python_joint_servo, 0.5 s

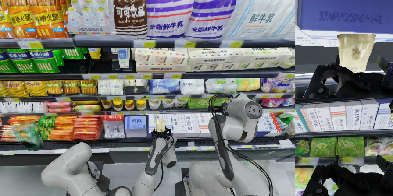R joints -4 -63 -6 -161 -4 127 -9, 350 -425 605, 48 -1 -88, -3 100 -2, 87. L joints 46 -85 -119 -115 -6 152 -107, 369 -112 214, 88 22 -41, -23 97 1, 88. Camera -134 -28 1462, 52 2 -85, 7 -100 2
right.servo_j([-0.067, -1.095, -0.107, -2.815, -0.067, 2.225, -0.163])
right.gripper.move(0.087)
left.servo_j([0.811, -1.481, -2.083, -2.000, -0.102, 2.656, -1.874])
left.gripper.move(0.088)

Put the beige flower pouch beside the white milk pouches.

left.servo_j([0.888, -1.471, -2.091, -1.972, -0.037, 2.699, -1.900])
